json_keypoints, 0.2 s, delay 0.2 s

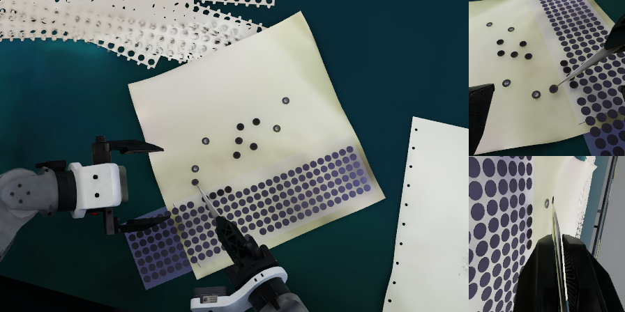R 206 -19 47, 77 51 -38, 33 20 92, 4. L 252 62 86, 15 -88 -45, -99 -11 -11, 81. Camera 142 -25 858, 19 -1 -98, 1 -100 1
{"right": {"points": [113.2, -79.8, 93.3, 201.7, -21.3, 35.8, 209.7, -16.3, 58.4]}, "left": {"points": [234.1, 167.8, 140.4, 202.3, 56.5, 80.7, 302.3, 67.9, 92.1]}}

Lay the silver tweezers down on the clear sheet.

{"right": {"points": [124.9, -82.4, 91.6, 214.2, -23.9, 35.9, 220.8, -19.8, 54.3]}, "left": {"points": [234.4, 167.8, 140.5, 202.0, 56.5, 80.6, 302.9, 67.9, 92.1]}}
